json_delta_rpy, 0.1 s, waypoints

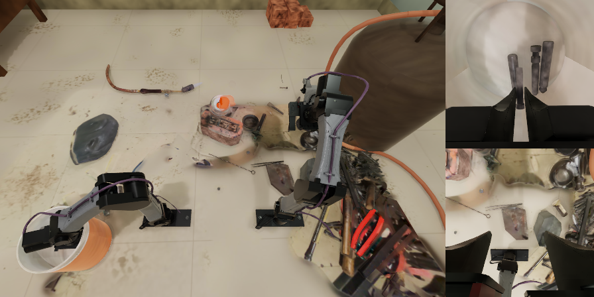R 276 -296 309, 50 0 -87, 2 -100 1, 87. L -96 539 62, -1 37 -93, 100 7 1, 13. Camera -193 19 944, 51 -1 -86, 0 -100 2

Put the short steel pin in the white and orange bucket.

{"right": {"position": {"x": 0.0, "y": 0.0, "z": 0.1}}, "left": {"position": {"x": -5.8, "y": 1.8, "z": 7.0}, "rotation": {"roll": 1.4, "pitch": 0.4, "yaw": 1.7}, "grip": 0.00}}
